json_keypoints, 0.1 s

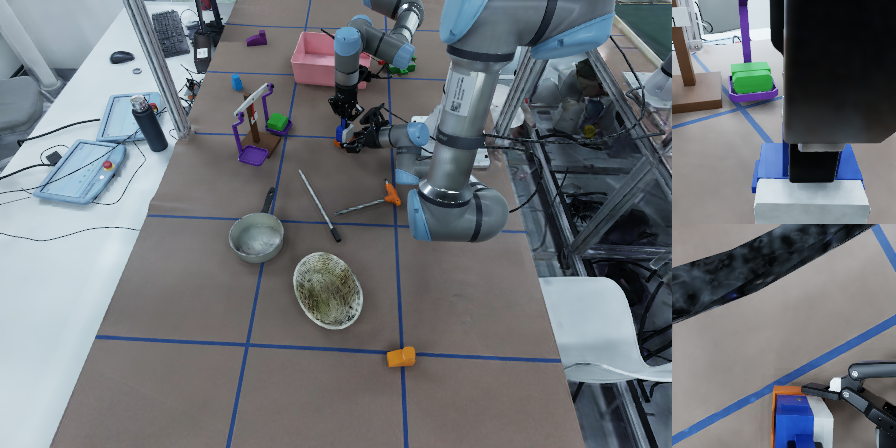R 378 31 102, 0 0 -100, -86 52 0, 13. L 370 38 29, 73 -45 -52, -52 -85 0, 64. Camera 366 1136 1015, 2 -59 -81, -100 -4 0
{"right": {"points": [377.8, 31.5, 222.1, 392.0, 22.8, 102.2, 363.7, 39.9, 102.1]}, "left": {"points": [282.2, 92.1, 91.3, 347.7, 2.6, 29.2, 391.4, 73.8, 29.0]}}

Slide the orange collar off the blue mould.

{"right": {"points": [377.7, 31.5, 222.2, 386.5, 26.2, 102.2, 369.4, 36.5, 102.1]}, "left": {"points": [281.5, 92.2, 77.7, 356.1, 17.5, 15.6, 381.6, 58.9, 15.4]}}
